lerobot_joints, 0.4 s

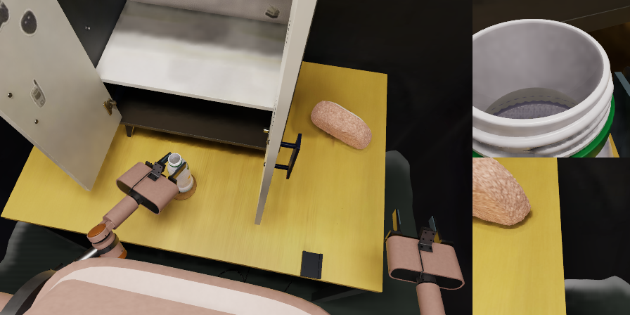R joints 61 -73 -79 -120 19 24 -1, 373 -421 277, 93 -1 -36, -1 -100 3, 78. L joints 98 80 -55 -93 45 17 -52, 446 209 184, 87 -36 -35, -38 -93 0, 46. Camera 68 -43 1132, 41 8 -91, 19 -98 0
{"right_j1.pos": 61.2, "right_j2.pos": -73.3, "right_j3.pos": -79.3, "right_j4.pos": -120.3, "right_j5.pos": 19.3, "right_j6.pos": 24.2, "right_j7.pos": -1.2, "right_grip.pos": 100, "left_j1.pos": 98.2, "left_j2.pos": 80.1, "left_j3.pos": -55.1, "left_j4.pos": -92.8, "left_j5.pos": 45.4, "left_j6.pos": 16.8, "left_j7.pos": -52.4, "left_grip.pos": 59}

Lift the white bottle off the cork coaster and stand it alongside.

{"right_j1.pos": 61.2, "right_j2.pos": -73.3, "right_j3.pos": -79.3, "right_j4.pos": -120.3, "right_j5.pos": 19.3, "right_j6.pos": 24.2, "right_j7.pos": -1.2, "right_grip.pos": 99, "left_j1.pos": 95.5, "left_j2.pos": 81.7, "left_j3.pos": -50.0, "left_j4.pos": -93.8, "left_j5.pos": 44.2, "left_j6.pos": 21.4, "left_j7.pos": -50.6, "left_grip.pos": 36}
